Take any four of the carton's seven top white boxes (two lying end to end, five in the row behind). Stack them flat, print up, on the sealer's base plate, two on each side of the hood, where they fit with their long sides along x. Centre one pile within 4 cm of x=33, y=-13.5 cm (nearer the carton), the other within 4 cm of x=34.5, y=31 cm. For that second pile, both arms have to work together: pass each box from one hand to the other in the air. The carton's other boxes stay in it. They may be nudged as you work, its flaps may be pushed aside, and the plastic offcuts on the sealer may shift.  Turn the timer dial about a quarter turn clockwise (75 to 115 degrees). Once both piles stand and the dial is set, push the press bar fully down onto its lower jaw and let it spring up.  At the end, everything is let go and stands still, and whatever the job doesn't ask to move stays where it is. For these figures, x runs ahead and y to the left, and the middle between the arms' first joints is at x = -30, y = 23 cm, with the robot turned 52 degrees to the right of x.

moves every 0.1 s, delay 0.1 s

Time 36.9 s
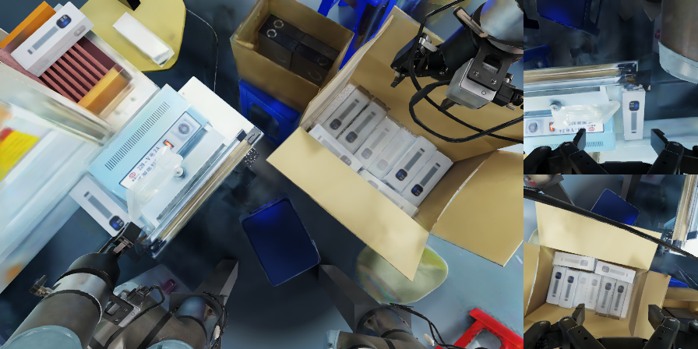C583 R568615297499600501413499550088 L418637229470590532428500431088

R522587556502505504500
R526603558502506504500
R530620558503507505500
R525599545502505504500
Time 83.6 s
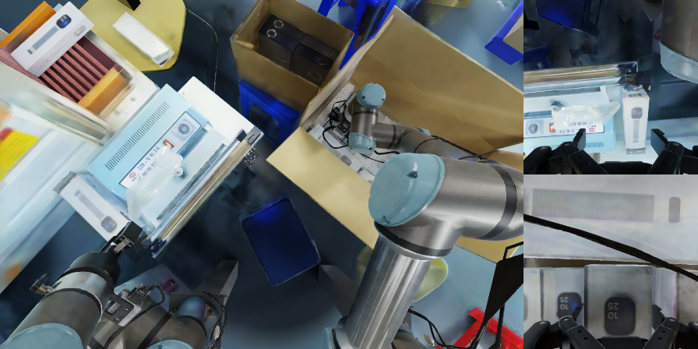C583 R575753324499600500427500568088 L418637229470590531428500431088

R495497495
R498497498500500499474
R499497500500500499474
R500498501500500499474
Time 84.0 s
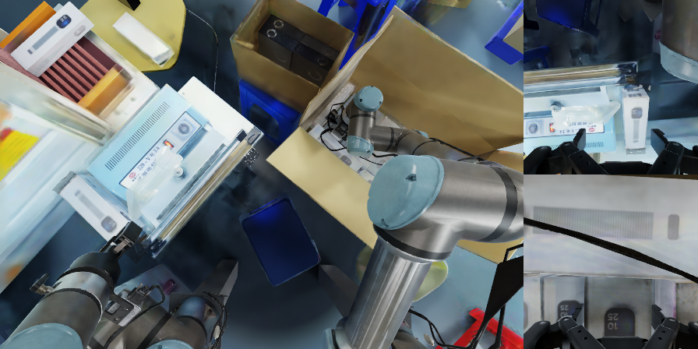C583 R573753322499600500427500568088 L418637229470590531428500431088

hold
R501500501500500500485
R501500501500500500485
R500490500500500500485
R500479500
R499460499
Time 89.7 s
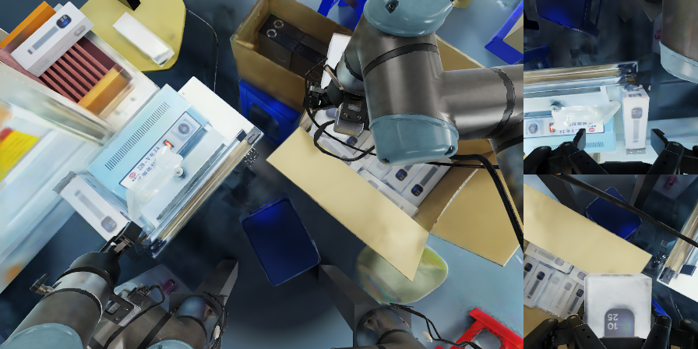C583 R533639297500600499402500519077 L418637229470590531428500431088

R408545552500452500490
R397555548500449500490
R416545537500459500490
R405554534500455500490
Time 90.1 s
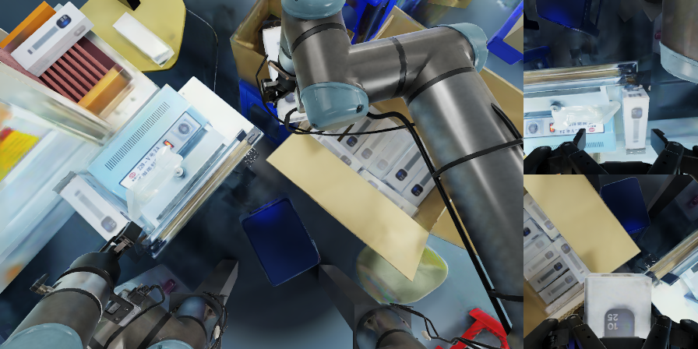C583 R509651312500600500404500473077 L418637229470590531428500431088

R400560528500454500490
R397564522500453500490
R404562516500456500490
R423550510500465500490
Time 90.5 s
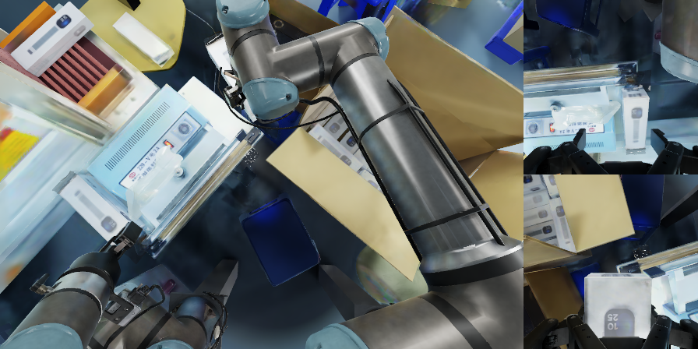C583 R489663318500600499418500443077 L418637229470590531428500431088

R448534505501477500490
R469520502501486500490
R484510501501493500490
R492505501500497500490
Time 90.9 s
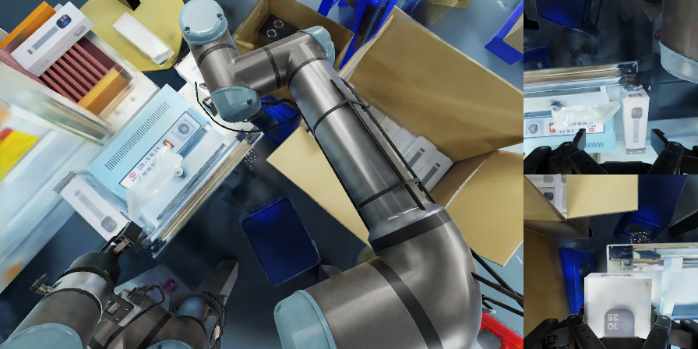C583 R474673320500600500433500426077 L418637229470590531428500431088

R496502501
R498501501
hold
hold
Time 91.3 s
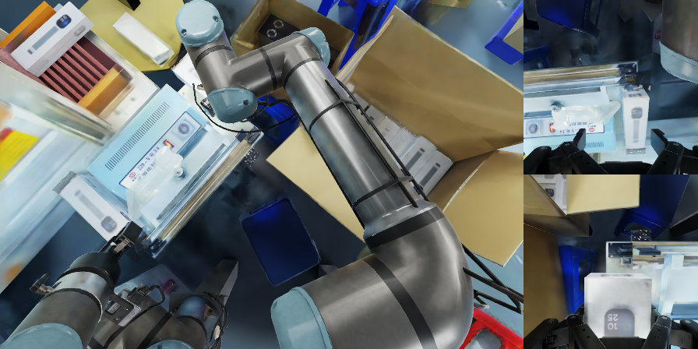C583 R473674320500600500434500425077 L418637229470590531428500431088

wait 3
R497521502
R493561506
R492582507
R493573505
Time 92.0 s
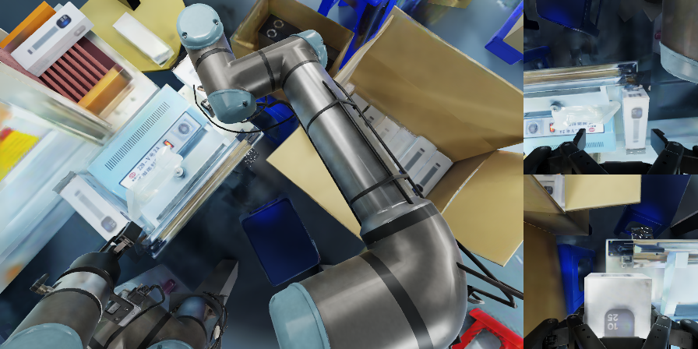C583 R472679321500600500434500425077 L418637229470590531428500431088

R495553503
R498531501
R499516500
R500508500
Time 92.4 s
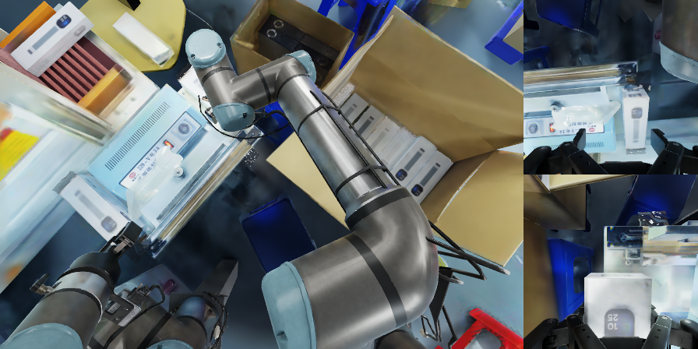C583 R471693322500600500434500425077 L418637229470590531428500431088

R500504499
R500502499
hold
hold
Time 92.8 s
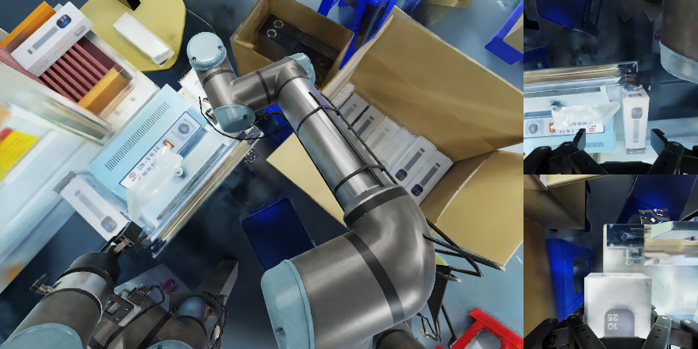C583 R471695322500600500434500425077 L418637229470590531428500431088

hold
R500500500
R500502501
R500503501
R500504501
R500504500500499500514
R500503500500499500511
R500502500500499500511
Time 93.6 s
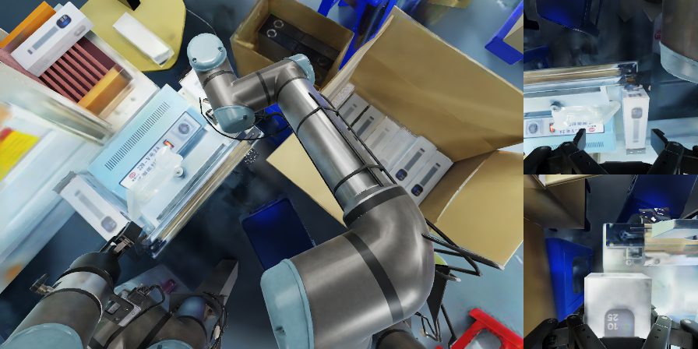C583 R471695322500600500434500425077 L418637229470590531428500431088

R500501500500500500511
R501481500500500500510
R502461499
R512443496500505500500
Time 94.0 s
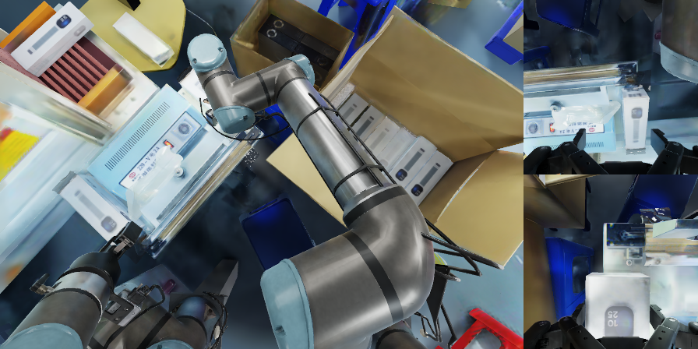C583 R471695322500600499434500425088 L418637229470590531428500431088

R522427493501510501500
R535422489501516500500
R545421485501521500500
R537439487500517500500
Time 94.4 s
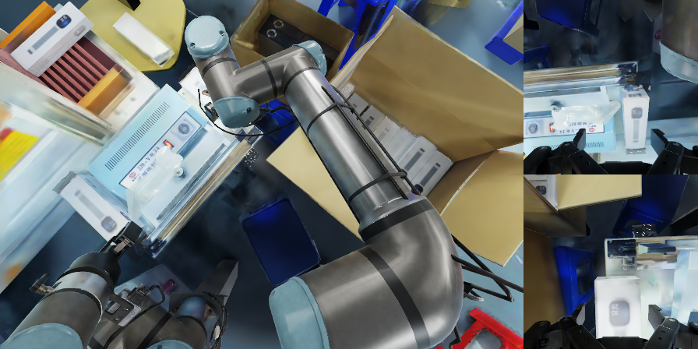C583 R475680320500600500429500429088 L418637229470590531428500431088

R541439485500519500500
R544438484500520500500
R551434482500523500500
R556429481501525500500
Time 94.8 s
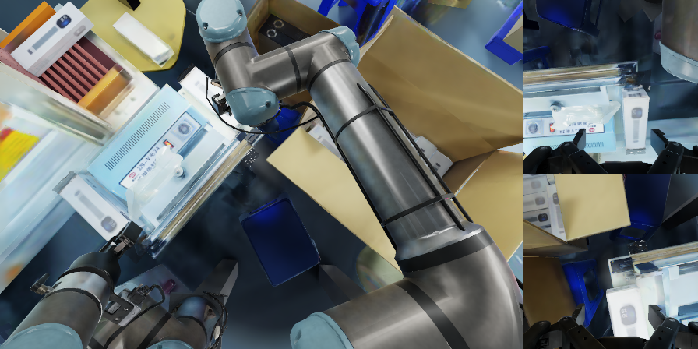C583 R485665316500600499419500441088 L418637229470590531428500431088

R545445485501520500500
R549446485501521500500
R553447485500522500500
R562445484500525500500
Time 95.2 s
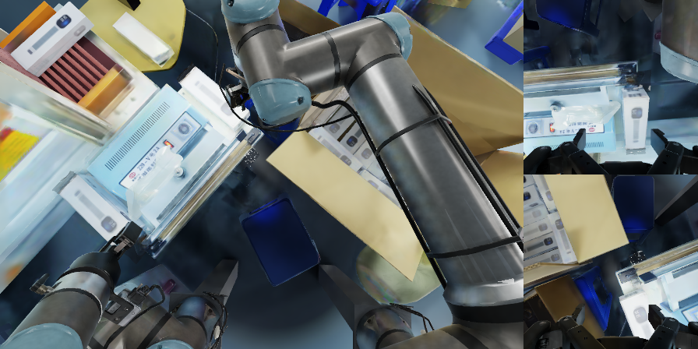C583 R497651312500600500410500457088 L418637229470590531428500431088

R569442483500527500500
R555455486500521500500
R558455486500522500500
R561455485501523500500
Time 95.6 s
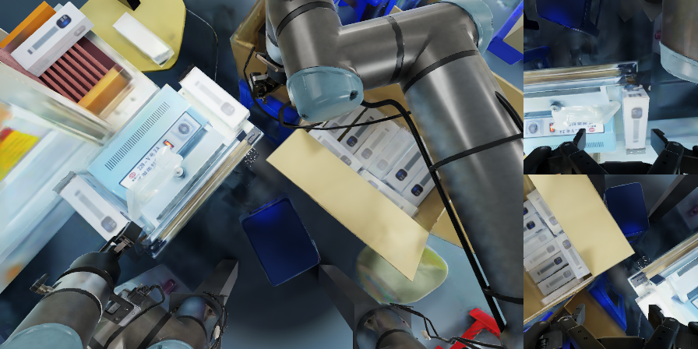C583 R511639309500600499403500476088 L418637229470590531428500431088

R568451484501526500500
R573447483501528500500
R558458487500522500500
R559457486500523500500
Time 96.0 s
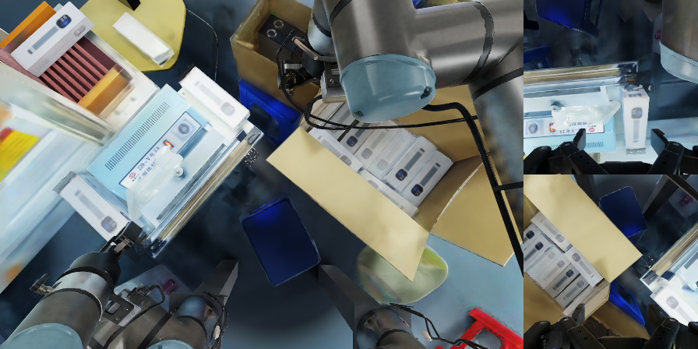C583 R526628305500600500400500496088 L418637229470590531428500431088

R562456485500524500500
R549465488500519500500
R535473492501513500500
R521483495501508500500
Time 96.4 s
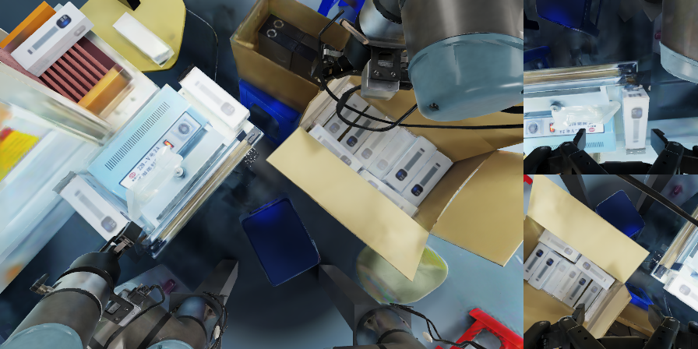C583 R540619302500600499401500514088 L418637229470590531428500431088

R511490497501504500500
R506493499
R503496499
R501497499
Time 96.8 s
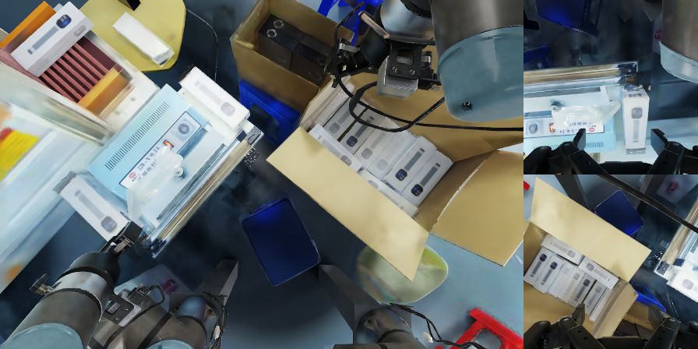C583 R544616301500600500402500519088 L418637229470590531428500431088

hold
hold
hold
hold
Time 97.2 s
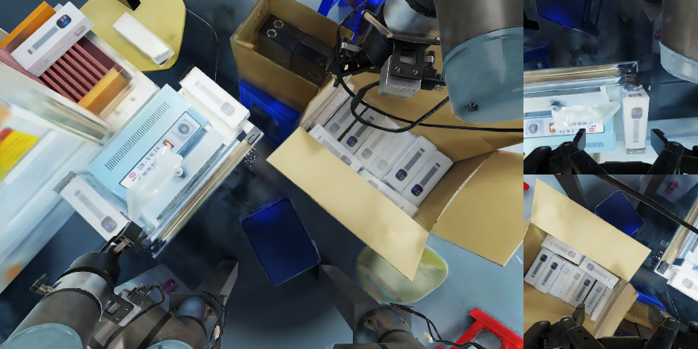C583 R544616301500600500402500520088 L418637229470590531428500431088

hold
R504507504
R515523514499502499500
R534549528499506497500
R558581542497510494500
R583613551497514492500
R571597541497512493500
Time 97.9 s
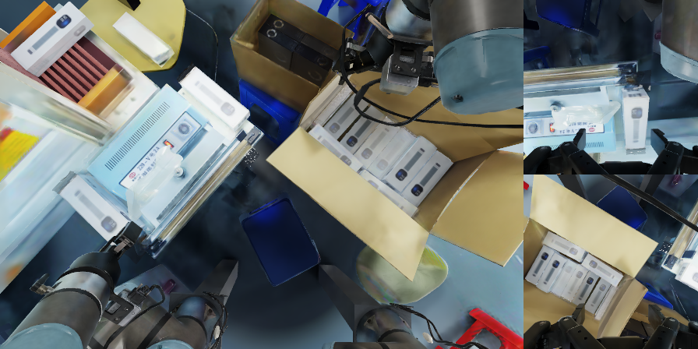C583 R551625307503600500403503523088 L418637229470590531428500431088

R588619539497514492500
R567590525497510494500
R586615521496513492500
R567589513497510494500
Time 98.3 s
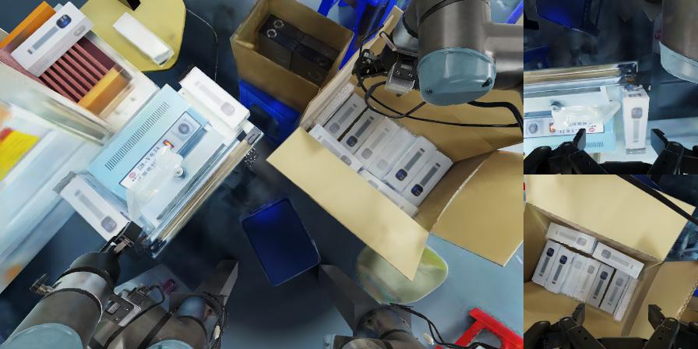C583 R570650317509600497406509533088 L418637229470590531428500431088

R588617506496514492500
R568591502497511494500
R587617491496514492500
R567591490497511494500
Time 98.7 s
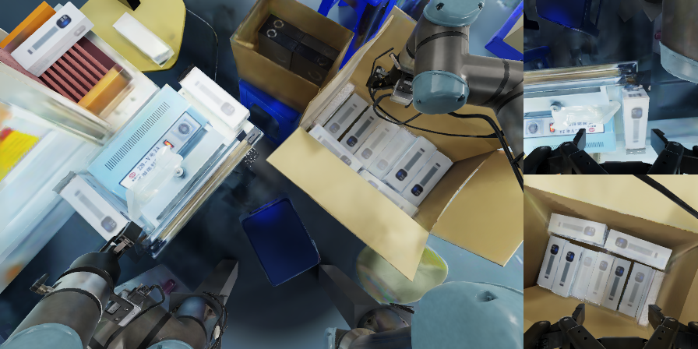C583 R588674319514599493411516542088 L418637229470590531428500431088

R583613477495513493500
R564587479496510495500
R576606465495513493500
R557581470496510495500
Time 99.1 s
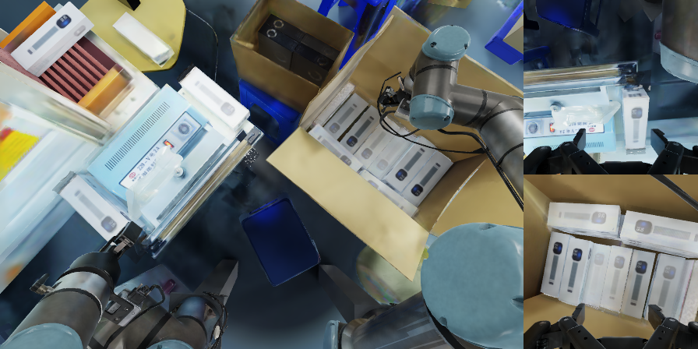C583 R606698316519598488416522550088 L418637229470590531428500431088

R566595457496512494500
R567600446495513493500
R553581454496510494500
R551579449496510494500
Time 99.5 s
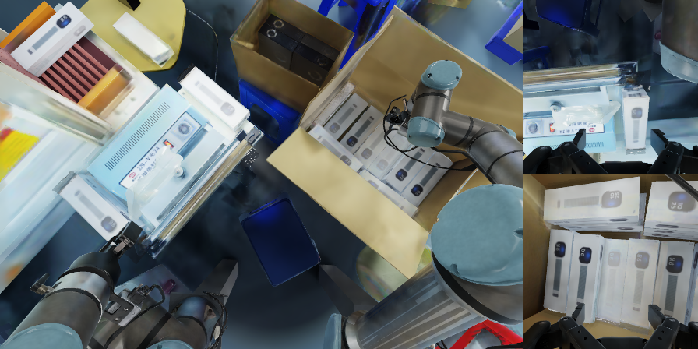C583 R624723305523596482424529558088 L418637229470590531428500431088

R542569451496509495500
R534556458497508496500
R523540469497506498500
R514525480498504499500
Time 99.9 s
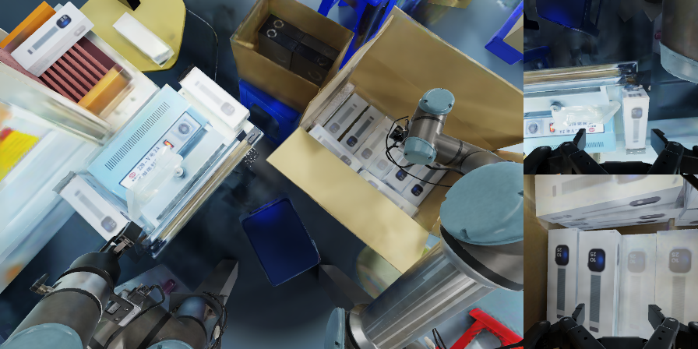C583 R632737296525594479429533562088 L418637229470590531428500431088

R507514488
R503508493
R501505496
R500503497
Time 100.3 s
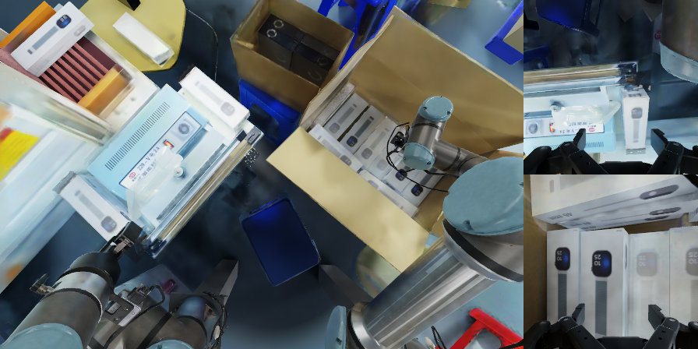C583 R635741292525594477430534563088 L418637229470590531428500431088

R500502498
hold
hold
hold
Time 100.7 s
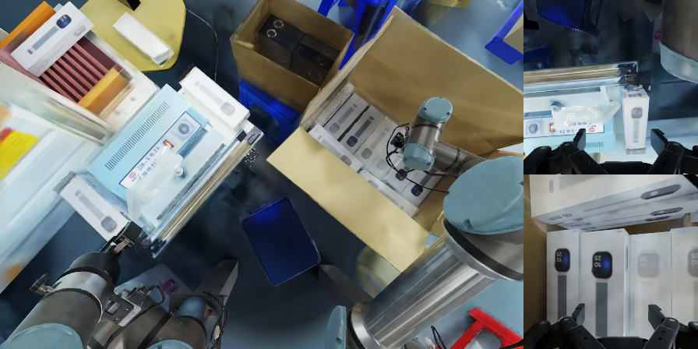C583 R635742292525594477431534563088 L418637229470590531428500431088

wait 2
R503503498
R506506495
R508509493
R509510492
R509510492
R508509492
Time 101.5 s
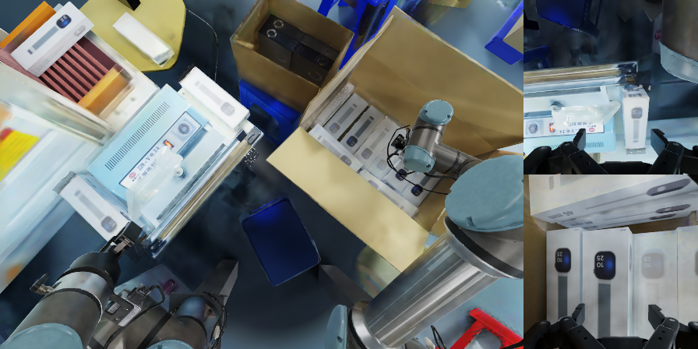C583 R637743290525594477431534563088 L418637229470590531428500431088

R508509493
R506507494
R506507495
R505506495
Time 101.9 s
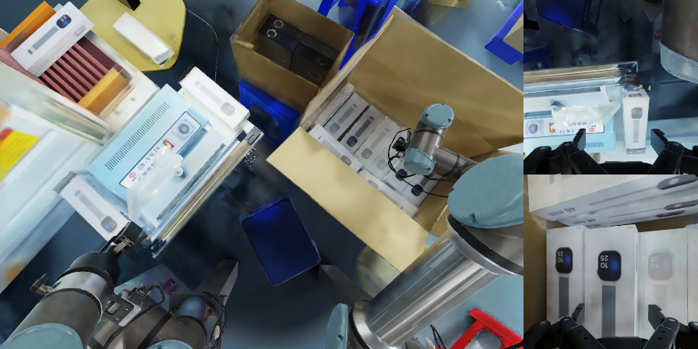C583 R638745289525594477431534563088 L418637229470590531428500431088

R505506495
R505505496
R505505496
R504504496
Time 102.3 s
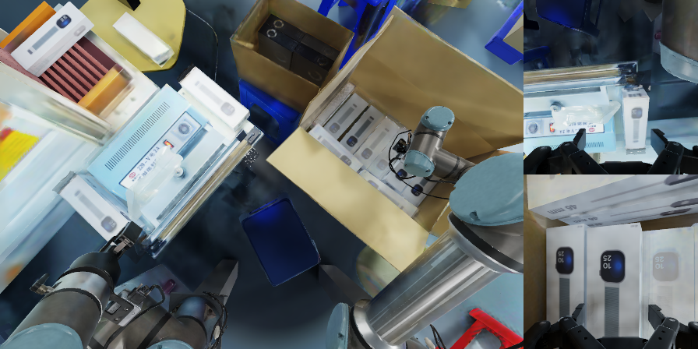C583 R640747287525594477431534563088 L418637229470590531428500431088

R504504497
R503504497
R503503498
R502503498
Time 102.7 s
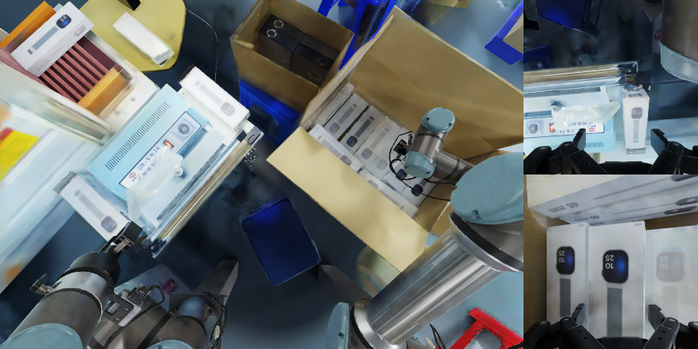C583 R640748287525594477431534563088 L418637229470590531428500431088

R502503498
R502503498
R502504498
R502504499
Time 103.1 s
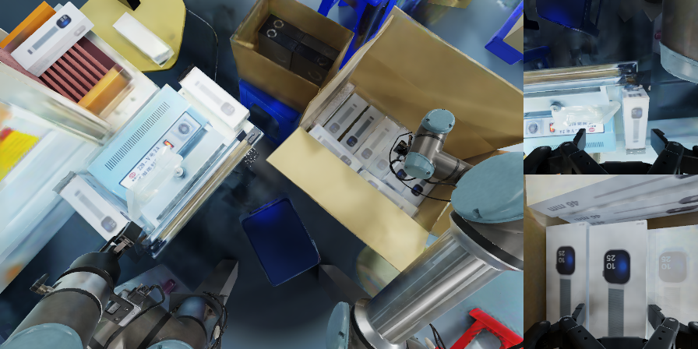C583 R641748286525594477431534563088 L418637229470590531428500431088

R501504499
R501504499
R501504499
R501504500
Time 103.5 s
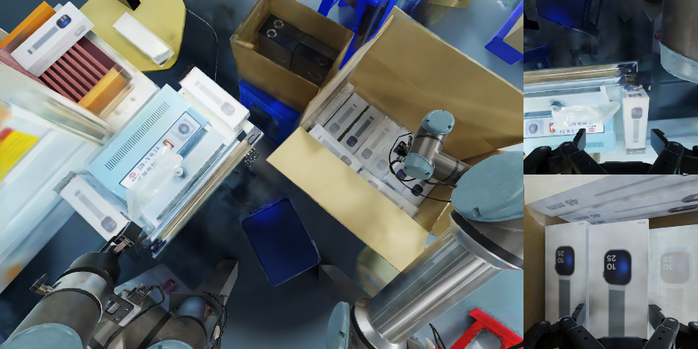C583 R641749286525594477431534563088 L418637229470590531428500431088

R501503500
R501502500
R501502501
hold
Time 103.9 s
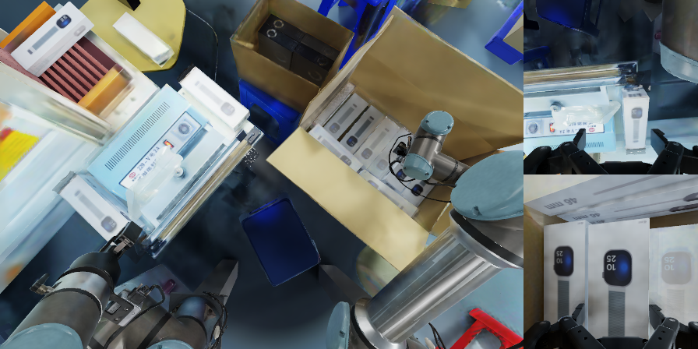C583 R641750286525594477431534563088 L418637229470590531428500431088

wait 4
R499501500
R498501501
R497501501
R497501502
R496501502
R496501503
R495501503
R495501503
R495501503
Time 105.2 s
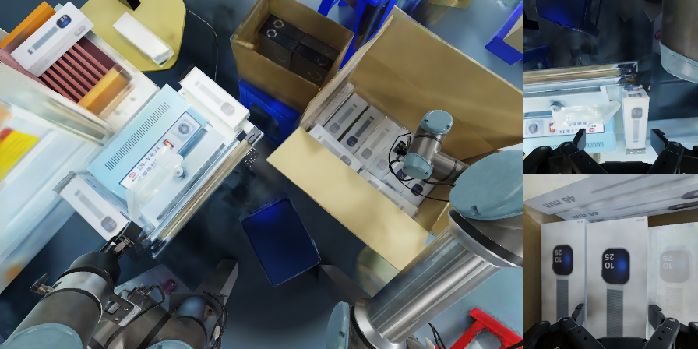C583 R641750286525594477431534564088 L418637229470590531428500431088

R495501503
R495501503
R495501503
R495501503
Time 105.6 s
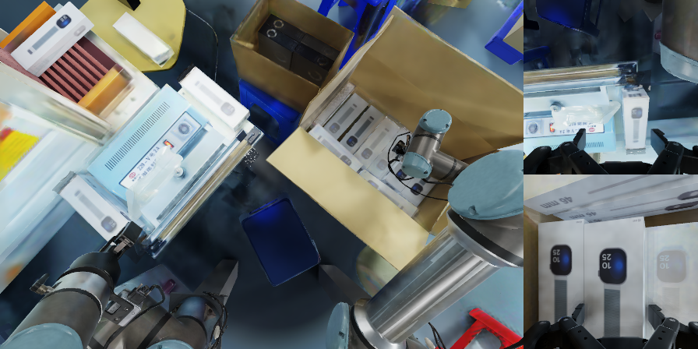C583 R640750287525594477431534564088 L418637229470590531428500431088

R495501503
R495501503
R496500504
R496500503
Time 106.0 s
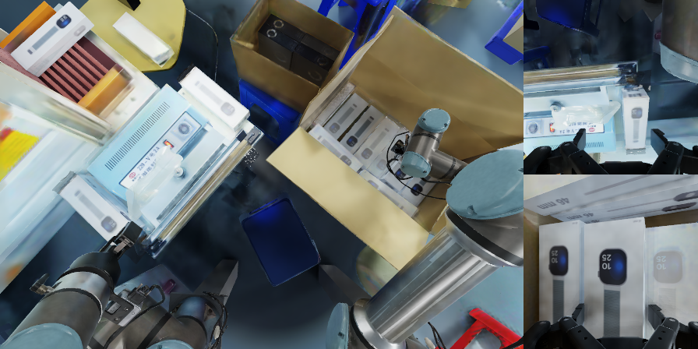C583 R639750288525594477431534563088 L418637229470590531428500431088

R497500503
R498500502
R498500501
hold
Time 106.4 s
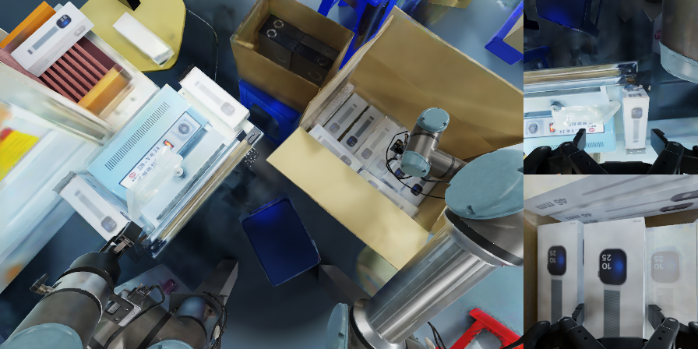C583 R639751288525594477431534563088 L418637229470590531428500431088

hold
R499501501
R499502501
R497503502
R495503504
R492504508
R488504511
R486504513
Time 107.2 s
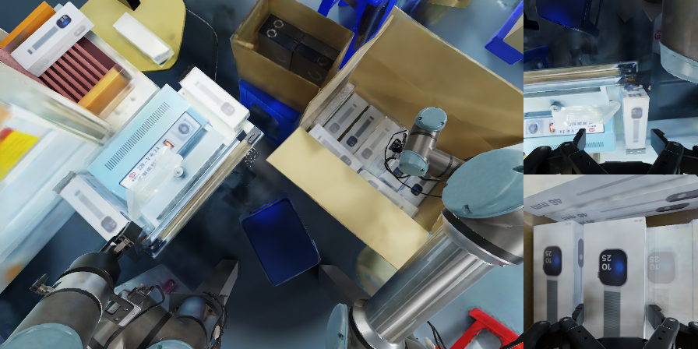C583 R638751289525594477431534563088 L418637229470590531428500431088

R484503515
R483502516501500501500
R483501516502500502500
R482500516503500503500
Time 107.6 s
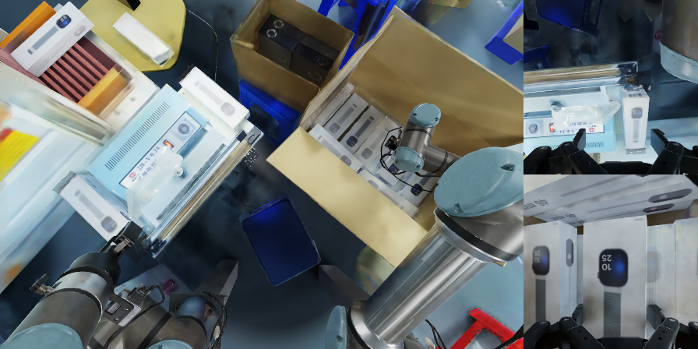C583 R634752293525594477431534563088 L418637229470590531428500431088

R482500516504500504500
R482499516504500504500
R482498517504500504500
R482498517504500504500
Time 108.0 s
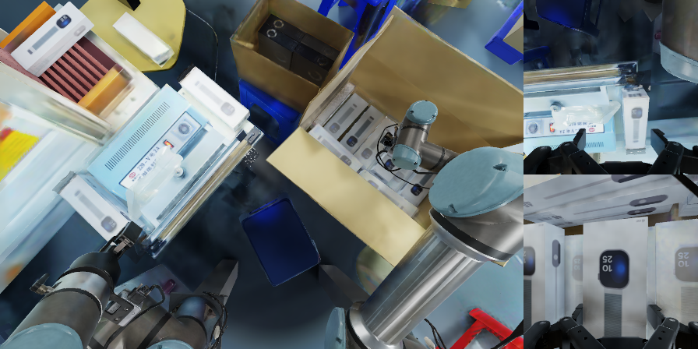C583 R629752296522595479430530564088 L418637229470590531428500431088

R482497518504500504500
R483497518504500504500
R484496517504500504500
R487496514504500503500
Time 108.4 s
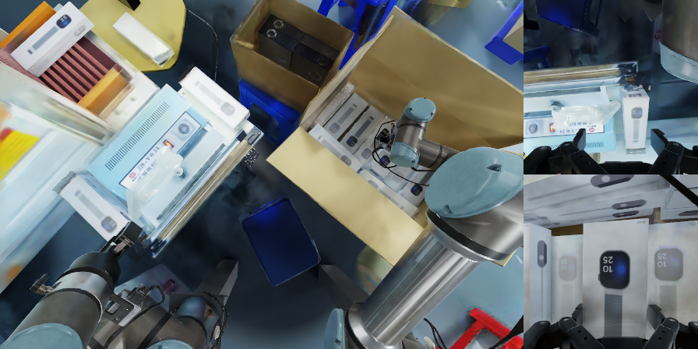C583 R625752300519597482429526565088 L418637229470590531428500431088

R488496513503500503500
R489496512503500503500
R490496512503500503500
R492496510503500502500
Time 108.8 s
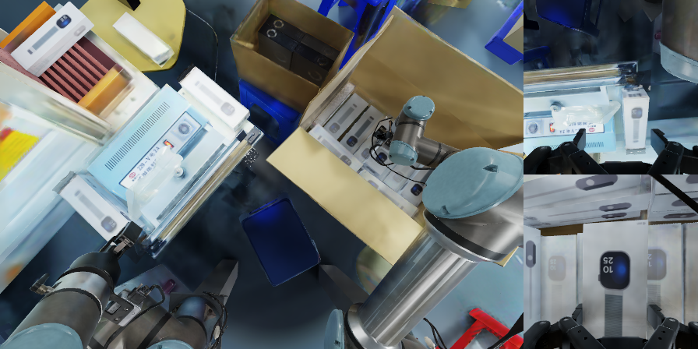C583 R622752303516598485428522566088 L418637229470590531428500431088

R492497509503500502500
R492497508503500503500
R492497508504500503500
R494497507503500503500
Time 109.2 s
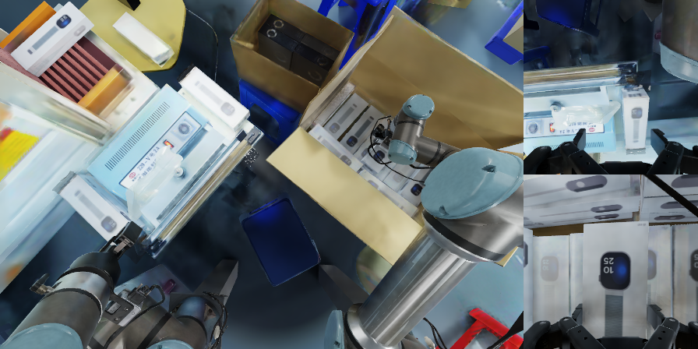C583 R619752305514598487427519566088 L418637229470590531428500431088

R495497503504500504500
R496498500505500505500
R497499498506500505500
R498499496506500505500
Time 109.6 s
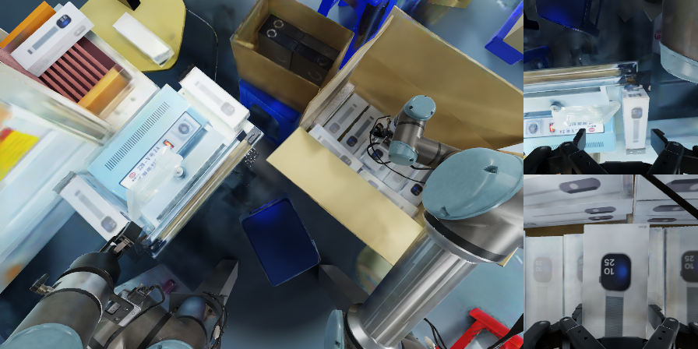C583 R617752306510599490427515567088 L418637229470590531428500431088

R498499496506500505500
R499499496505500505500
R499499496504500504500
R499499497503500503500
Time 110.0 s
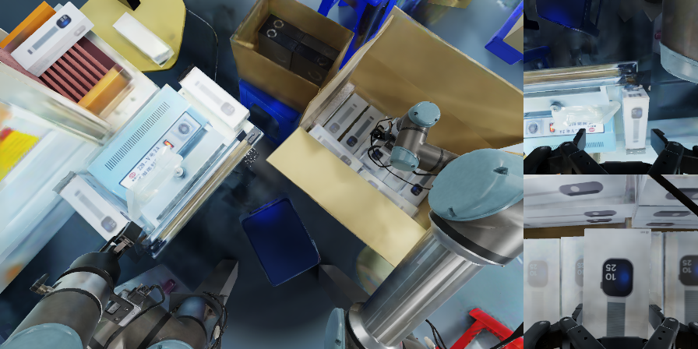C583 R617752305506600494426508567088 L418637229470590531428500431088

R499499497503500502500
R499499498503500502500
R499498498502500502500
R499498498
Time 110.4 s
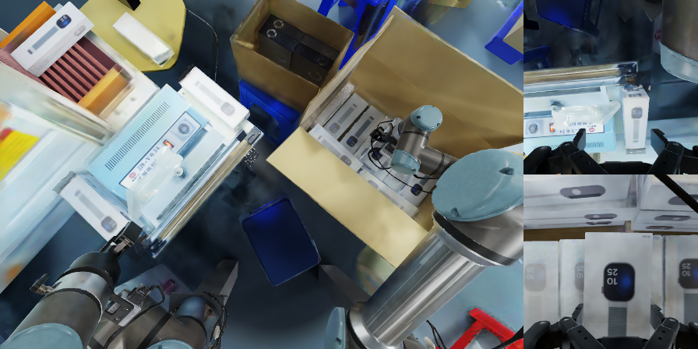C583 R616753304503600496426505567088 L418637229470590531428500431088

R500498498502500502500
R500499498
R500499498502500502500
R499499498
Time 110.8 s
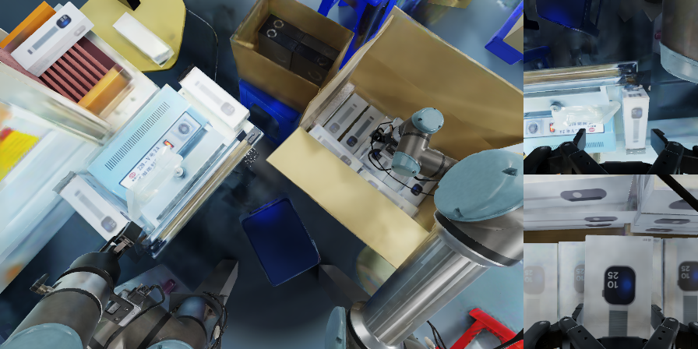C583 R615753303502600498426503567088 L418637229470590531428500431088

R499499498503500502500
R500499498
hold
R501498500
